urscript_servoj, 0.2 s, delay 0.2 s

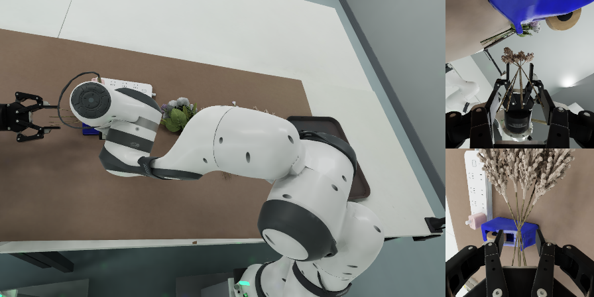R joints 59 19 -7 -107 -34 143 161, 479 120 126, 51 6 -86, -86 -8 -51, 51. L joints -21 17 33 -138 -87 78 2, 461 253 128, 12 -99 1, 87 11 47, 56. Camera -36 -5 851, 49 -27 -82, -8 -96 27
servoj([1.0219, 0.3288, -0.1308, -1.8670, -0.5967, 2.4974, 2.8161]) # right
rq_move(107) # right
servoj([-0.3746, 0.3015, 0.5707, -2.4171, -1.5232, 1.3558, 0.0349]) # left
rq_move(92) # left

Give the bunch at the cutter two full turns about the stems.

servoj([1.8123, 0.4595, -0.9742, -2.0166, -0.4963, 2.7443, 2.8780]) # right
rq_move(108) # right
servoj([-0.3598, 0.3059, 0.5658, -2.4107, -1.5071, 1.3484, -0.8214]) # left
rq_move(140) # left
